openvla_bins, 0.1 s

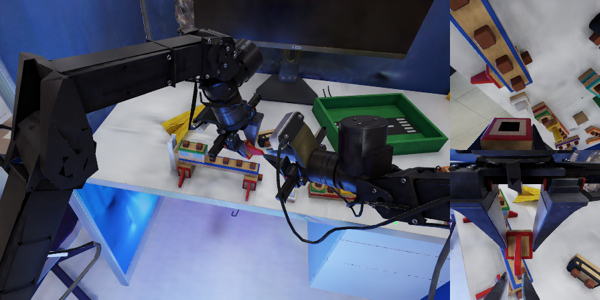R 89 10 556, -69 -18 70, 58 -72 39, 13. L 49 -2 597, 34 64 69, 57 -73 39, 31. Camera 536, 3 -71 -71

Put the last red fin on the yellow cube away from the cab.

128 128 128 128 128 128 39 128 128 128 128 128 128 0
